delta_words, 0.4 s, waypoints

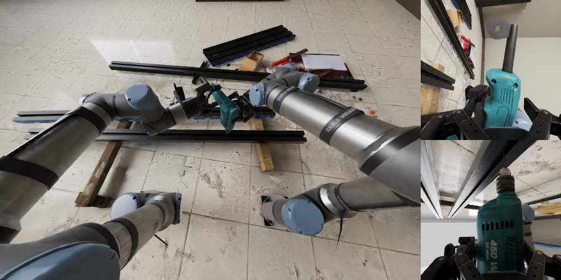R 66 475 329, -82 32 -48, 50 -1 -87, 80. L 35 407 391, 87 -1 49, 0 -100 -1, 88. Camera 752, -1 91 41, 100 2 0

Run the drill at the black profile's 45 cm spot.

R left 1 down 3 away 1 tipaway 0 close 40 L down 3 tipaway 0 close 1
